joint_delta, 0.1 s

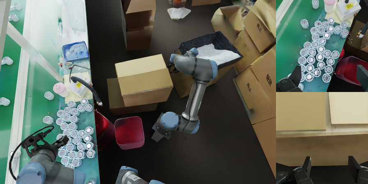R joints -157 -135 -95 -58 124 -119, 242 -833 -79, 41 45 -79, 72 -69 -2, 63. L joints -74 -66 -85 -95 72 33, 409 200 549, 45 -19 -87, -38 -93 0, 87. Camera 40 39 1359, 21 -32 -92, -83 -56 0

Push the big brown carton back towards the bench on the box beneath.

R516454487578490503525 L500500500500500500501
